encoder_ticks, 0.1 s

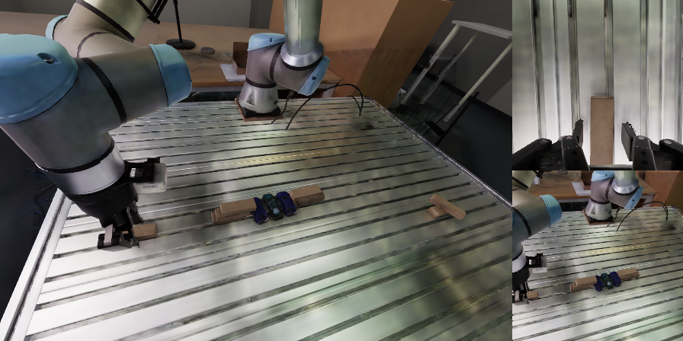R joints 36 -60 104 -134 -91 39, 451 -400 19, -1 0 -100, 100 -3 -1, 44. Camera 688 -270 415, -64 29 -72, 29 95 12
2457,1363,3236,521,1014,2487,44

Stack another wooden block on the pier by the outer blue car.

2457,1365,3238,519,1014,2486,44
